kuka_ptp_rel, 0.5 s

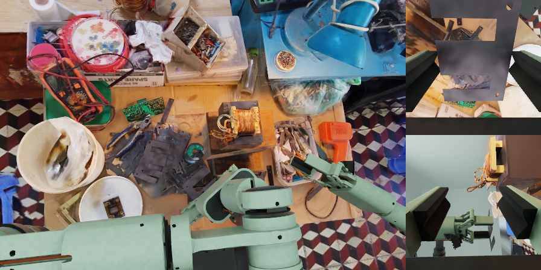R joints 88 -86 -76 -103 97 51 14, 444 -185 317, 60 80 0, 0 0 -100, 51. L joints 1 92 -16 -78 -85 96 55, 407 24 268, -1 2 -100, -53 85 2, 69. Camera 440 129 907, 15 -17 -97, -15 -98 15

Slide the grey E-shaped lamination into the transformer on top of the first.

R: PTP_REL {A1 -0.68, A2 -5.02, A3 -17.81, A4 1.16, A5 -6.55, A6 -18.03, A7 -2.29}
R: GRIP(52.9)
L: PTP_REL {A1 0.03, A2 -0.06, A3 0.03, A4 0.07, A5 -0.04, A6 0.13, A7 -0.09}
L: GRIP(67.4)
